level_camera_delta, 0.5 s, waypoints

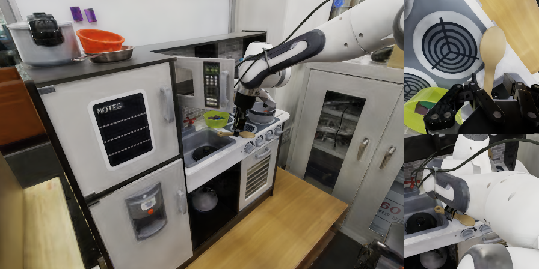R 120 443 795, -22 98 1, -6 0 -100, 50. Camera 468, -2 50 87, 100 4 0

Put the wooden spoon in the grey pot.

R498509501500500500501
